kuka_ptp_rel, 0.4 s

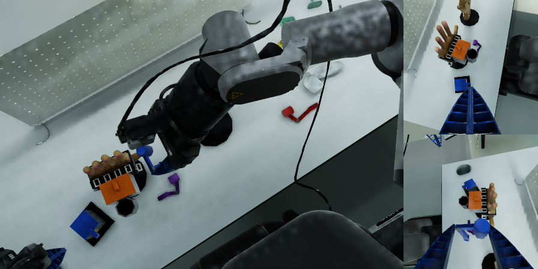R joints -88 -62 66 -111 68 -55 73, 326 37 331, -5 63 -77, 99 -9 -13, 54. L joints 35 87 46 -125 -59 -72 -33, 261 274 321, 14 -55 -82, -97 -26 0, 0. Camera 189 9 1055, 17 -10 -98, -53 -85 0

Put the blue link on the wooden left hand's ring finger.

R: PTP_REL {A1 12.50, A2 14.66, A3 -2.38, A4 15.12, A5 0.00, A6 11.12, A7 -23.96}
R: GRIP(49.2)
